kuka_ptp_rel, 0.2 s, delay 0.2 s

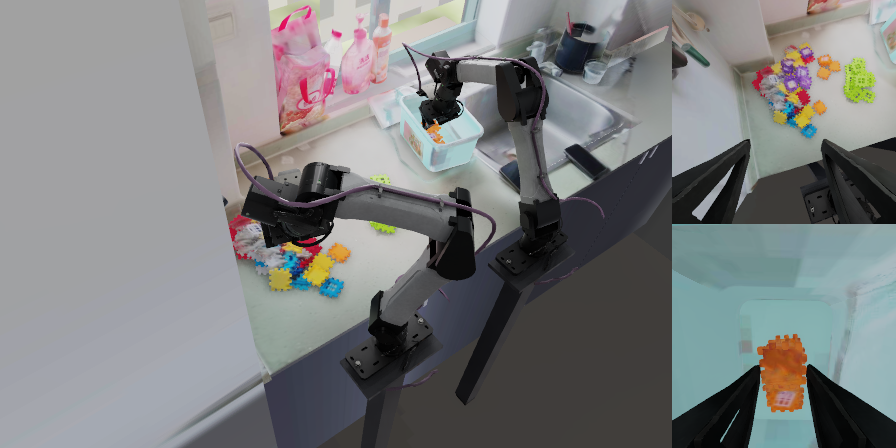R joints -12 128 100 -46 0 0, 485 -330 68, 28 -6 -96, -20 -98 0, 47. L joints 47 68 79 -82 33 59, 219 328 297, 58 -18 -79, -30 -95 0, 72. Camera -376 655 1093, 52 -38 -76, -58 -81 1

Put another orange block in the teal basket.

R: PTP_REL {A1 0.01, A2 0.20, A3 0.03, A4 -0.03, A5 0.01, A6 0.01}
R: GRIP(2.7)
L: GRIP(71.6)
